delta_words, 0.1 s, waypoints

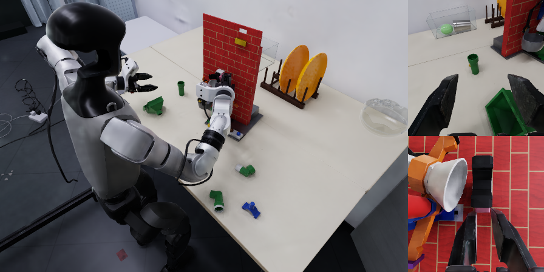R 74 499 753, 13 3 99, 1 -100 3, 15. L -193 564 832, 85 26 46, 44 13 -89, 60. Camera 683, 0 72 70, 100 0 0

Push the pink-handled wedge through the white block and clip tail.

R left 1 tipaway 0 open 7 L right 0 tipaway 0 open 1
